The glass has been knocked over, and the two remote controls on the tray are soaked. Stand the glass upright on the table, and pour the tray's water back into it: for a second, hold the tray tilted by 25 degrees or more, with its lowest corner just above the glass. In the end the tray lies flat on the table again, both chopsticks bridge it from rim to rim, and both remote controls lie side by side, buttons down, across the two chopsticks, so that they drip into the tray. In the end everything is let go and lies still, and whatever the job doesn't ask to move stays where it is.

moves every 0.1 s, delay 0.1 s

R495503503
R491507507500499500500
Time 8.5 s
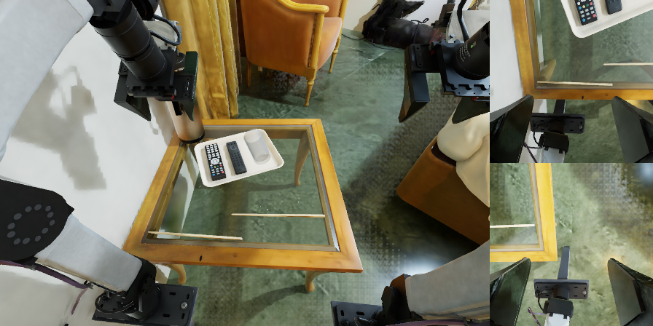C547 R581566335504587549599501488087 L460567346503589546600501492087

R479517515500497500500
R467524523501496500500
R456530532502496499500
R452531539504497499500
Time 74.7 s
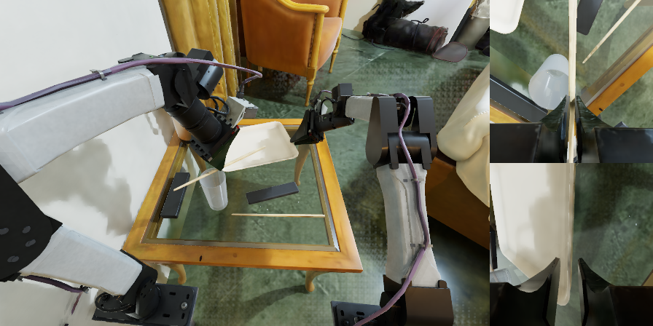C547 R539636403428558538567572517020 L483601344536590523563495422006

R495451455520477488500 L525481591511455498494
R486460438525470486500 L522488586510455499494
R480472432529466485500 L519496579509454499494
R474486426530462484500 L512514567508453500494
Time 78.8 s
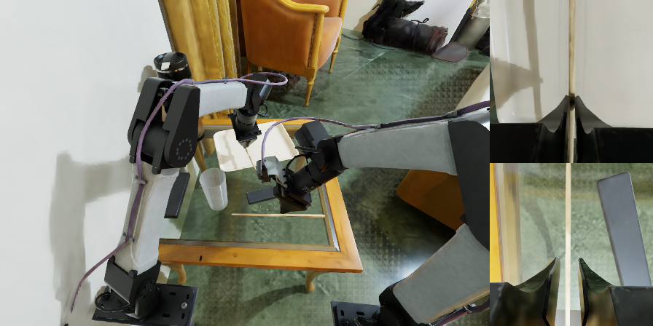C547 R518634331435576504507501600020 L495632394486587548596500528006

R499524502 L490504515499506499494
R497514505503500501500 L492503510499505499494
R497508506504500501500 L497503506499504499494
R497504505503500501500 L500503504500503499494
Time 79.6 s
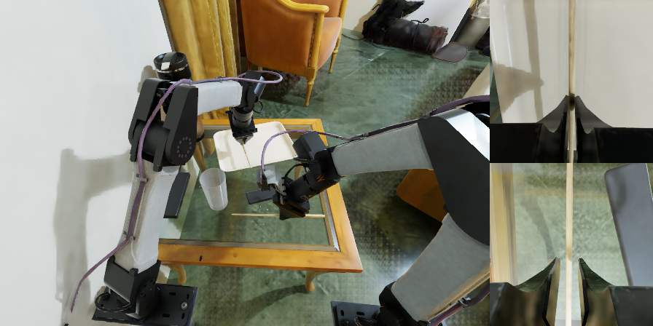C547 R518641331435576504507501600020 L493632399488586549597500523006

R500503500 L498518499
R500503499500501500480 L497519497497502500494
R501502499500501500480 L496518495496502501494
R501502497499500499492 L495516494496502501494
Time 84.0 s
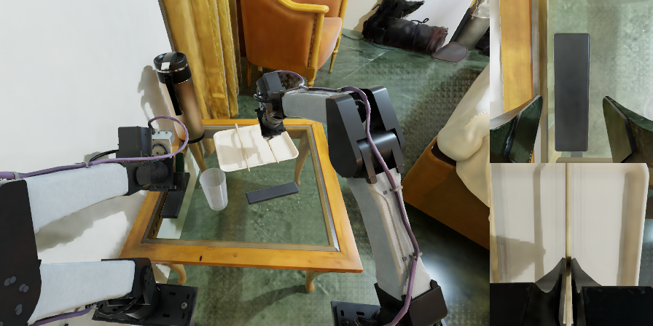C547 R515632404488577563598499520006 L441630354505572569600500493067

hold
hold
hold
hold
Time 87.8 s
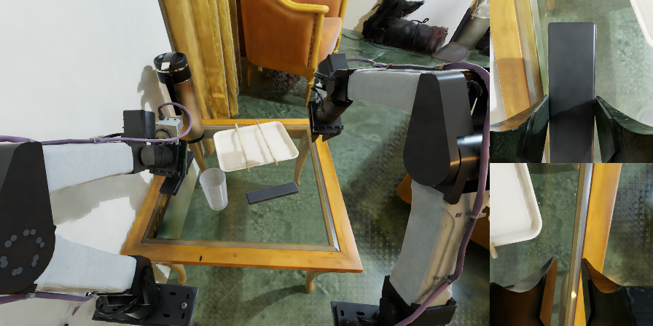C547 R554617382501585553600500499028 L447626366517572568597501475048

R527478473496501499500 L563486551500541500490
R511482480 L568485549502540500490
R503484484 L570486546502539499490
R501484487 L570488542501539499490
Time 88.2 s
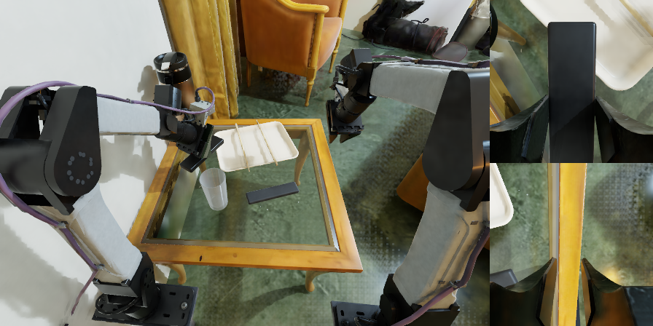C547 R563615377503587550600499495028 L465625384541573555580501440048

R501483489 L569490540500538499490
R501482490 L569492537499538499490
R501482490 L568493534498538500490
R501484492 L560499524496534500490
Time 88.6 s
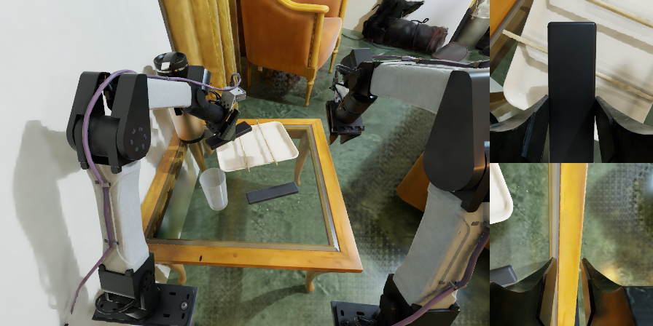C547 R563614376503587549600499496028 L486624403558571539553504415048

R501489495 L551504513495530500490
R501497497 L532512496492522501490
R501502499 L520516488492516501490
R501502500 L509514481491510501490
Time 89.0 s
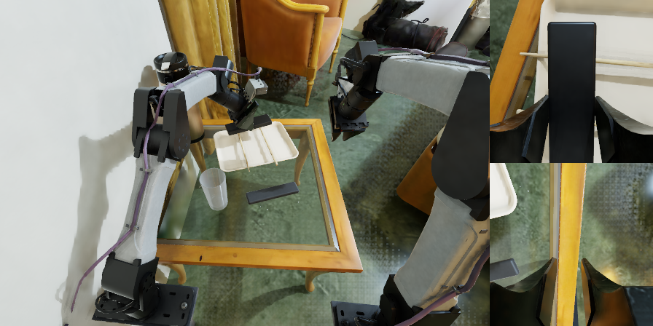C547 R563610374502586550600499497028 L501626414566571524528506404048

R500502501 L506508484493506500490
R500502502 L507500487496504499490
R500502502 L508495491497503498490
R500502502 L508495491497503498490
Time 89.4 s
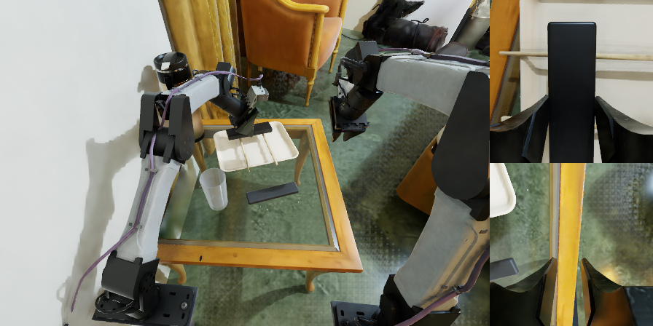C547 R563610374503587550600499497028 L501631412566573518524503403048

R500502502 L508495491497503498490
R500502502 L507495491497503498490
R500502502 L507495491497503498490
R500502501 L507495492497502498490
R500501501 L506496495
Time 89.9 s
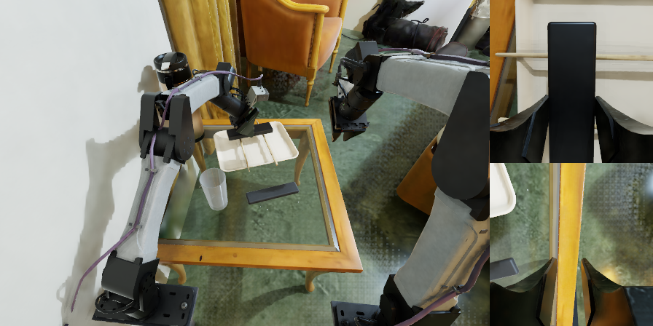C547 R563610374503587550600499497028 L502630411567573517523501403048

R500502501 L503498497
R500501501
R500501501 L499502500
L498502501
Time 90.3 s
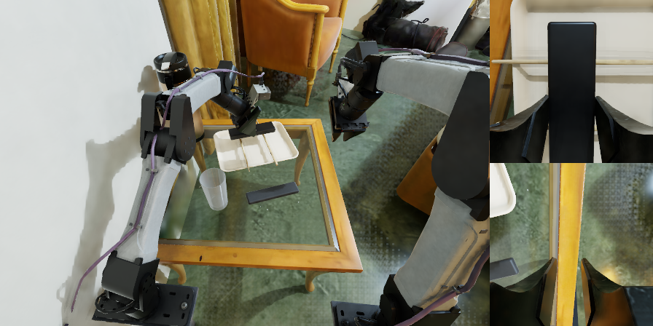C547 R563610374503587550600499497028 L504629410568572515521500402048

L498502501
L498501501
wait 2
L499502501
L499504501501500500490
L499508501503500501490
L499513501504500501490
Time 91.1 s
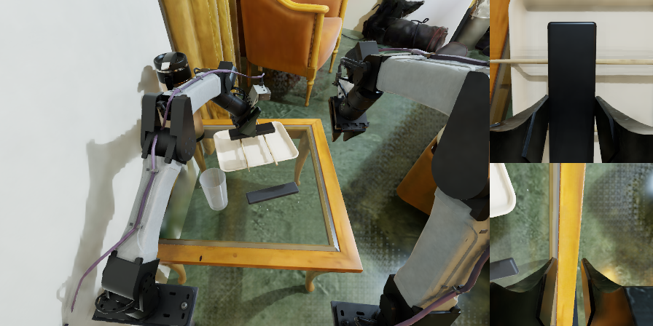C547 R563610374503587550600499497028 L504630410568572514521499402048

L499512502504500501490
L500502506507499500490
L499499505507499500490
L498500504505499501490
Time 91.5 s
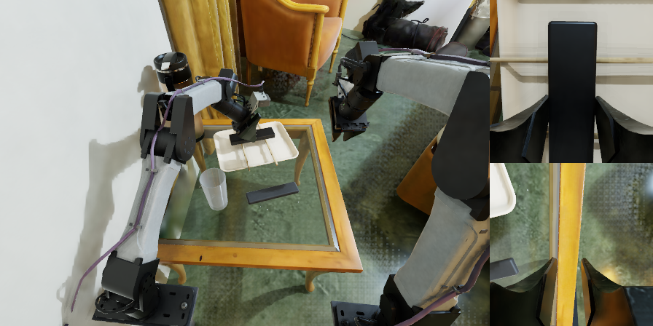C547 R563610374503586550600499497028 L504635409568572514521499402048

L498500504504499502490
L498500503504499502490
L498500503503499502514
L498500503503499502514
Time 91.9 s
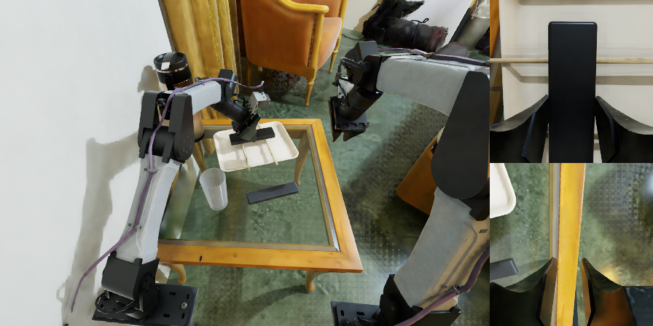C547 R563610374503587550600499497028 L504635409569571515521501402049

L498499503503499502512
L498497502
L499495502
L500491501
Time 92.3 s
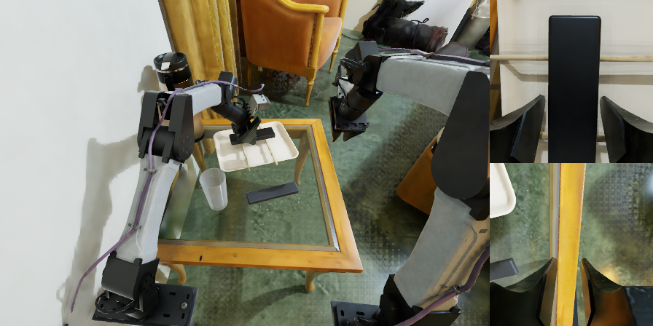C547 R563610374503587550600499497028 L503637410567572517522502402061

L500487501
L499484500
L496475499
L493467497
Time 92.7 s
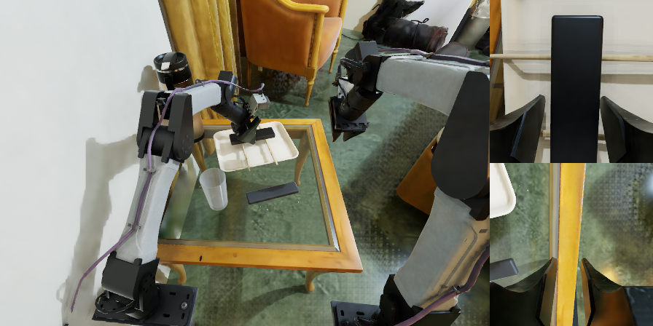C547 R563610374503587550600499497028 L503636410567572518522503403061

L490460493
L489453491
L494458478499500502500
L498467467498500504500
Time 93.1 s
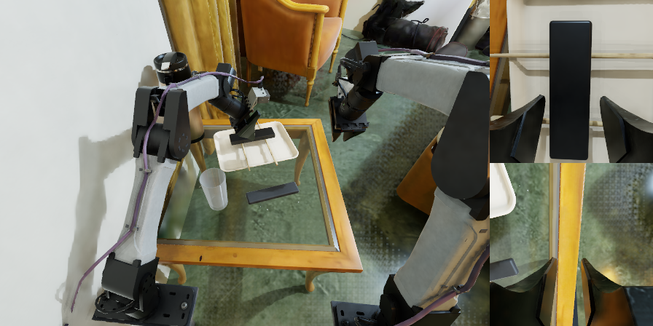C547 R563610374503587550600499497028 L502628408567572518521504402061

L505486447496499507500
L514504432494498509500
L522515426494498510500
L525514432496497509500
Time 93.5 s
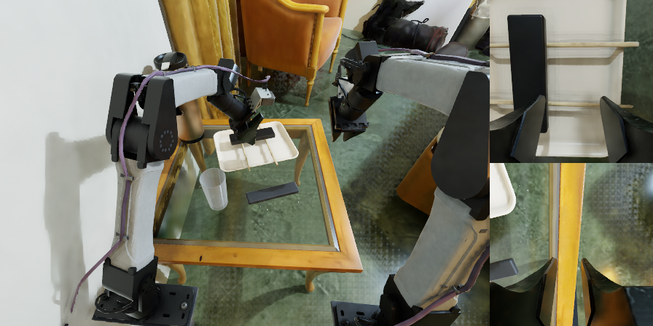C547 R563610374503587550600499497028 L503623389561578514520502402061

L522511438498495509500
L520510441499493509500
L518509445499492508500
L518509448499492508500
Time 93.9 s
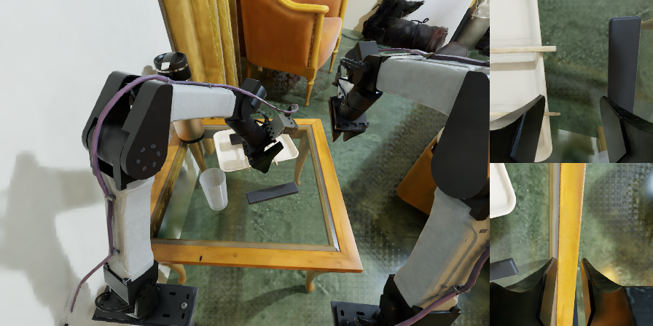C547 R563610374503587550600499497028 L511628364552585509517500401061

L512508462499492506500
L507506474499492505500
L501503490499492503500
L498501499500493502500
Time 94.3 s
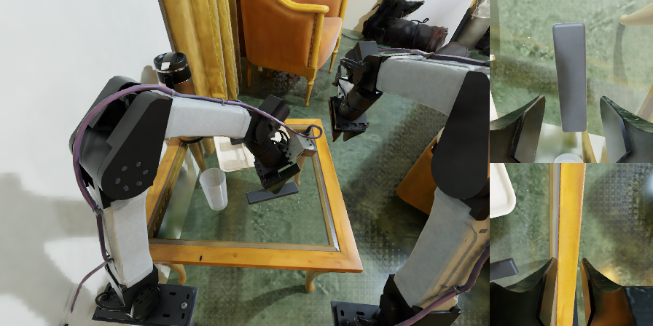C547 R563610374503587550600499497028 L516630349546588509519500402061

L497500503500494501500
L497500502500496500500
L498500501499497500500
L498499501
